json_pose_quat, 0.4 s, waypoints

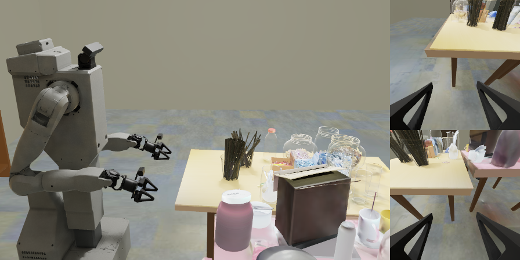R 452 -246 11, 94 1 -34, 1 -100 0, 89. L 446 240 -5, 93 0 -38, 1 -100 2, 89. Base. Camera 779 -1733 881, -8 94 -34, 100 9 0
{"right": {"position": [0.452, -0.246, 0.011], "rotation": [0.002, -0.818, -0.004, -0.576], "gripper": 0.089}, "left": {"position": [0.446, 0.240, -0.005], "rotation": [0.007, 0.830, 0.008, 0.557], "gripper": 0.089}, "base": [0.000, 0.000, 0.000]}

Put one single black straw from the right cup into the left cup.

{"base": [0.021, 0.000, 0.000]}
